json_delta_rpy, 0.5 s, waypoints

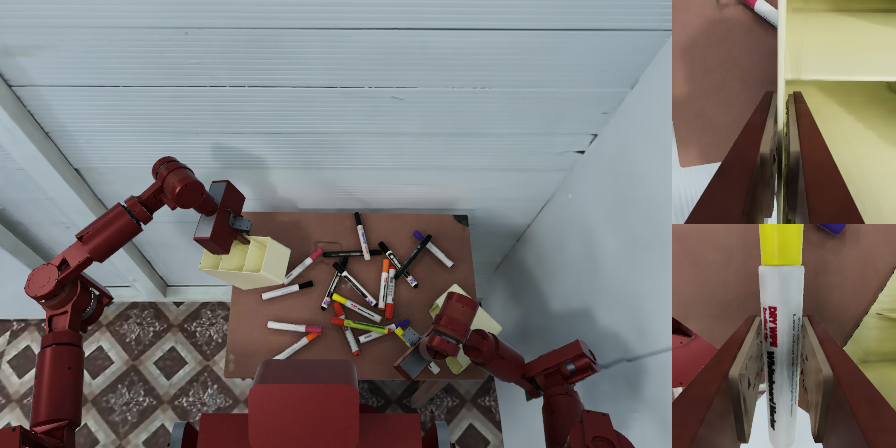R 277 -223 75, 19 -1 -98, 67 -73 14, 15. L 514 169 152, -7 -39 -92, -98 18 0, 2. Camera -1 -21 1282, 44 -1 -90, 0 -100 1

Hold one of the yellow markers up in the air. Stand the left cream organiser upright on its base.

{"right": {"position": {"x": 12.2, "y": 26.3, "z": 0.0}, "rotation": {"roll": 0.8, "pitch": 0.7, "yaw": 3.7}, "grip": 0.00}, "left": {"position": {"x": 6.0, "y": -10.6, "z": -4.7}, "rotation": {"roll": 10.2, "pitch": -2.1, "yaw": -19.2}, "grip": 0.00}}
